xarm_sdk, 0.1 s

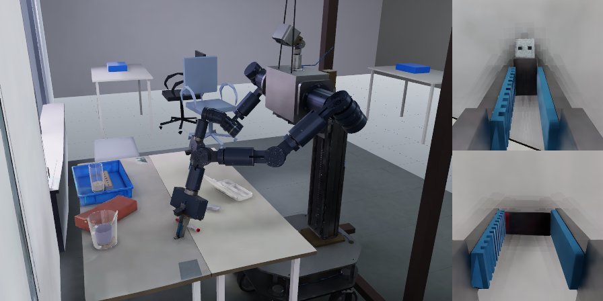R 437 -267 25, 26 -2 -96, -9 -100 -1, 30. L 642 321 16, 32 13 -94, 37 -93 0, 14. Camera 949 1677 855, -32 -88 -34, -94 34 0
right.set_servo_cartesian([436.7, -266.8, 24.6, -179.5, -15.3, -5.3])
right.set_gripper_position(279)
left.set_servo_cartesian([641.6, 321.0, 15.6, 180.0, -20.2, 21.8])
left.set_gripper_position(129)

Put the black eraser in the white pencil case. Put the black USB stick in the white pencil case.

right.set_gripper_position(179)
left.set_gripper_position(75)
